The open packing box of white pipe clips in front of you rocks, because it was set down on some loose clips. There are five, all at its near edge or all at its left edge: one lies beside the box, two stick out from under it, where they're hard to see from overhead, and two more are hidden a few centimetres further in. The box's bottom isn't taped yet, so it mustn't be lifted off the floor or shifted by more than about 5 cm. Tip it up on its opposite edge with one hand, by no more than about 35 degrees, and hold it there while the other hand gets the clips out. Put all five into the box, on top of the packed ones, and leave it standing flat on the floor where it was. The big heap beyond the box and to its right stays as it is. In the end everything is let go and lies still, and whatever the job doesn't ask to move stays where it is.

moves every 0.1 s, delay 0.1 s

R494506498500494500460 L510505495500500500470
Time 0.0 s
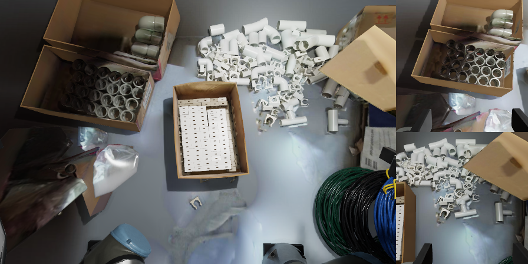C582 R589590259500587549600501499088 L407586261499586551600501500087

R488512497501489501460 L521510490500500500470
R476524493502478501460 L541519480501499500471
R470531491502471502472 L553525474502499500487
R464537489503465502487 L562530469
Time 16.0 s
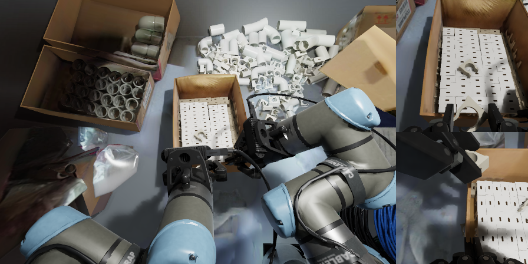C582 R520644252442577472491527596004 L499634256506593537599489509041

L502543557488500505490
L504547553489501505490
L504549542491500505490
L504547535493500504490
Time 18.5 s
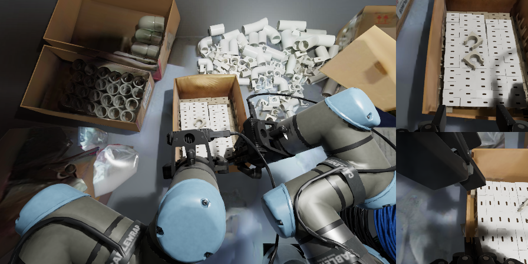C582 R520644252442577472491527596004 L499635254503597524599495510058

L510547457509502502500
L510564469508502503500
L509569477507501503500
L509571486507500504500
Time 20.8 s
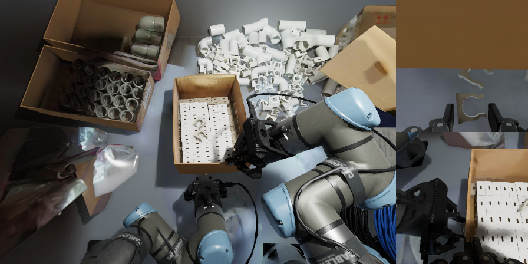C582 R520644252442577472491527596004 L505690236496590544600501508036

L500500500500500500469
L500500500500500500469
L500500500500500500469
hold
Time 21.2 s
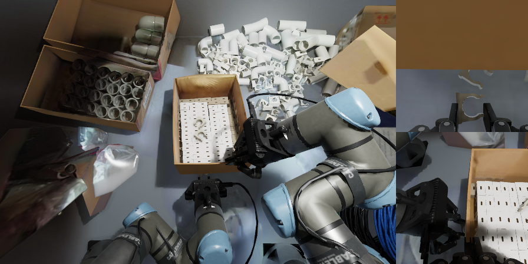C582 R520644252442577472491527596004 L505690236496590544600500507031

hold
hold
hold
L500489496
L500478493
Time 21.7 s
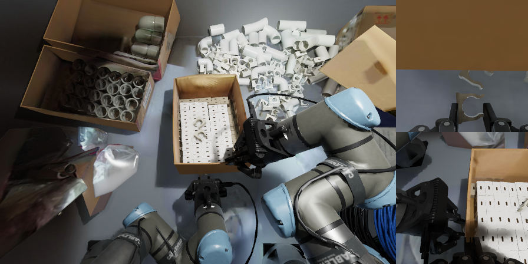C582 R520644252442577472491527596004 L505689236496590544600501508031

L498455490499501498490
L495441489497502496490
L490429492495504495490
L487428496494504495490
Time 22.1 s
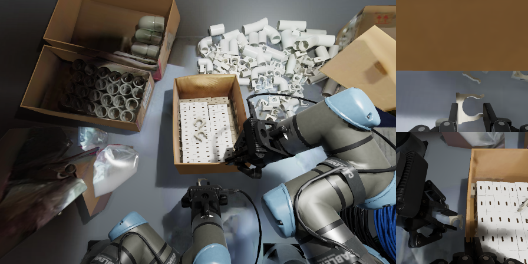C582 R520644252442577472491527596004 L504673232499591541600498506031

L484427503493505494490
L483428507492505493490
L481432519491506492490
L480437527490507491490
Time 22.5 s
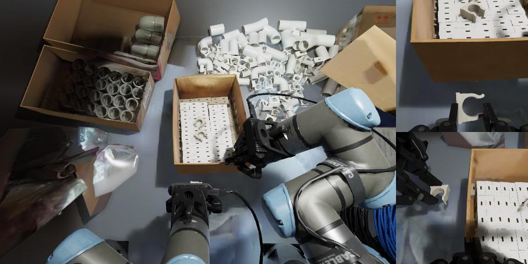C582 R520644252442577472491527596004 L499650232507594533600492501031

L481454540489508491490
L483468548488508491490
L489494559488508493490
L494508565489508493490
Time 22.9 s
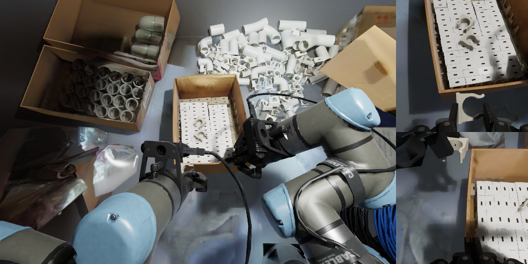C582 R520644252442577472491527596004 L491631248521596516598480492031

L509527563491509496490
L520533559493509498490
L535541548496508502490
L542542541497507504490
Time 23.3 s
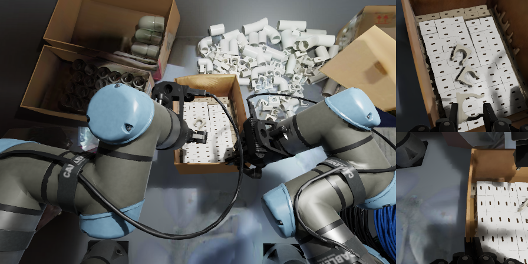C582 R520644252442577472491527596004 L494639268526596503596474485031

L543542528499506506490
L539540522500506506490
L530537511501504504490
L523534507500503503490
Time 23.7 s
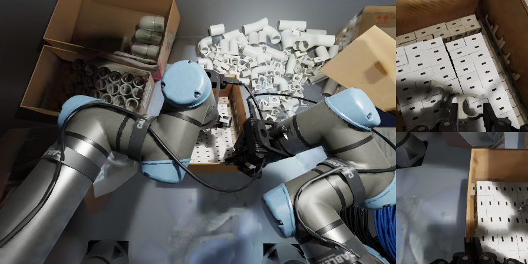C582 R520644252442577472491527596004 L509654280520598499595480478031

L512525501
L507520499
L502509499500500500517
L501506499500500500517
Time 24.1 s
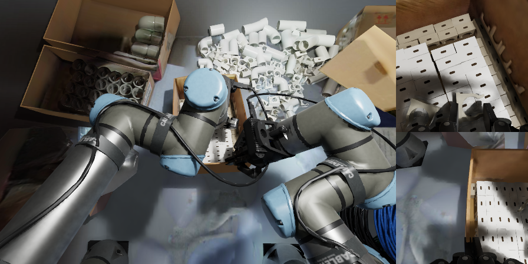C582 R520644252442577472491527596004 L515664281518598499595482475031

L500502499500500500517
L500501500500500500512
hold
hold
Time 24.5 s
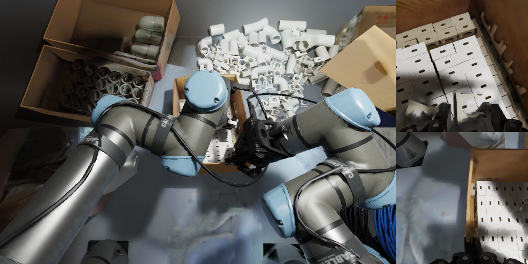C582 R520644252442577472491527596004 L515665281518598499595482475048

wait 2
L496489502
L492477503
L474459501500498498500
L460450498501496496500
L447448489502494495500
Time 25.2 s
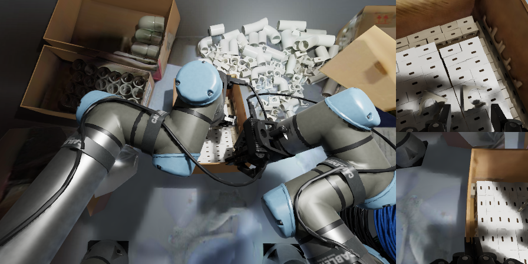C582 R520644252442577472491527596004 L510656282519598499595481476048

L444453481503494496500
L449461465505494499500
L457467455508494500500
L474482440512493503518
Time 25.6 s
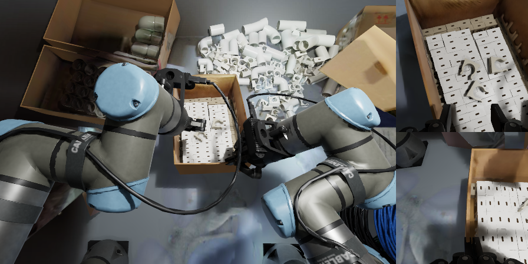C582 R520644252442577472491527596004 L491639273523597505596479482048

L486492433515493505518
L502509429517493507517
L510520431518494508500
L520537442519492507500
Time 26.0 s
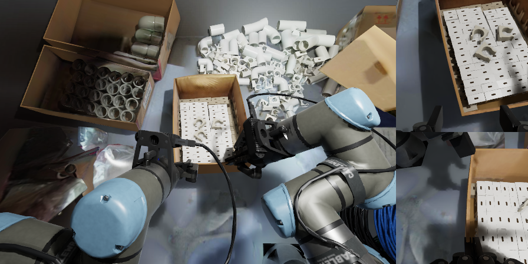C582 R520644252442577472491527596004 L486638249515596525598488488065

L525547452520492507500
L530558474521490505500
L532564489521489505500
L532565508520487504500
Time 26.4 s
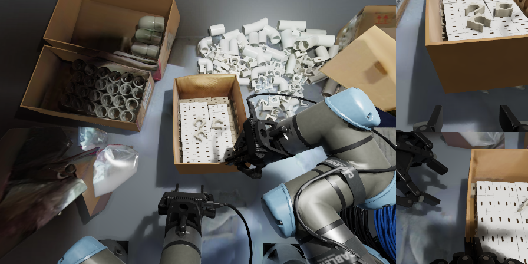C582 R520644252442577472491527596004 L496656234504586551600498497065

L531563516518488504500
L523548519513491502500
L517534516509494501500
L508514508504497500500
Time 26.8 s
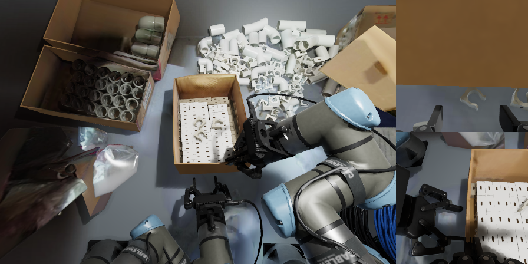C582 R520644252442577472491527596004 L506677239492574567599500511065

L504506503
hold
hold
hold
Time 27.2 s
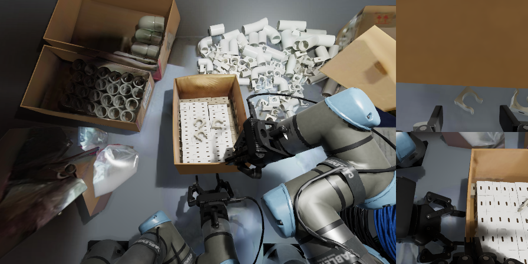C582 R520644252442577472491527596004 L507679241491572569599500513065

L499506507
L497513514
L496521520501499500500
L496523520
L497520515
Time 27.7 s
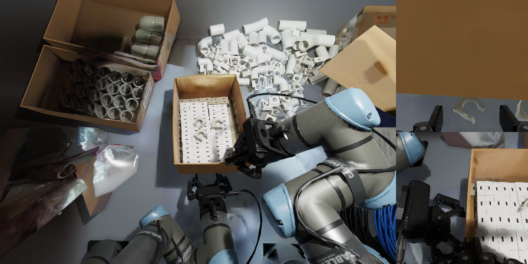C582 R520644252442577472491527596004 L507684245491572569599500513065

L497514511
L499507505499500500460
L499503503499500500460
L500500501500500500460
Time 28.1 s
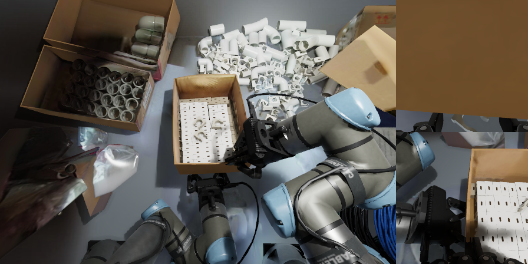C582 R520644252442577472491527596004 L506689249491572569599500513057

L500499501500500500460
L499499501500500500460
L499500500500500500460
L499500500501500500460
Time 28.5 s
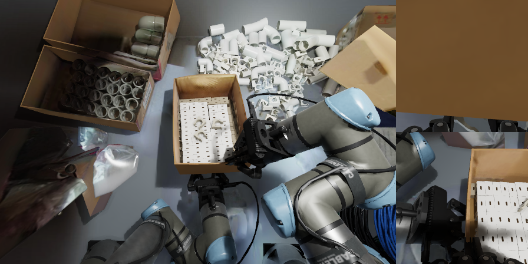C582 R520644252442577472491527596004 L506689249491572569599500513041

hold
hold
hold
hold
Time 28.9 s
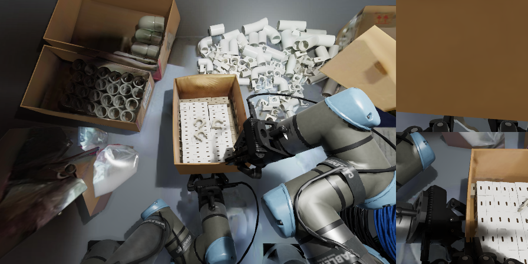C582 R520644252442577472491527596004 L506689249491571569599500513041

L501492493
L501483486
L500464473499500499490
L499453465498500499490
L496442461496501498490
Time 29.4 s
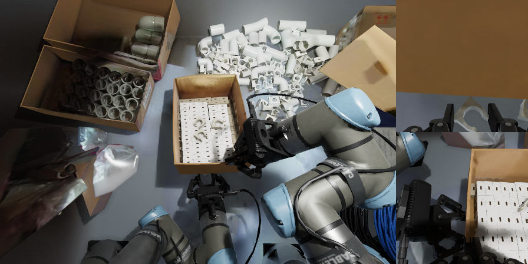C582 R520644252442577472491527596004 L506684244491572569599500513041

L494440462495501498490
L492435473494501497490
L492432484494501496490
L491432507493500496490
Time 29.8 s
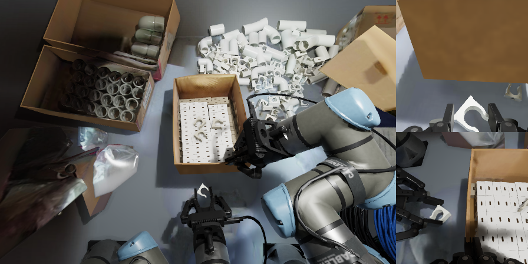C582 R520644252442577472491527596004 L503659230494577563599499512041

L490434521492499495490
L491444542492498495490
L492452551492499495490
L494471563492499497490
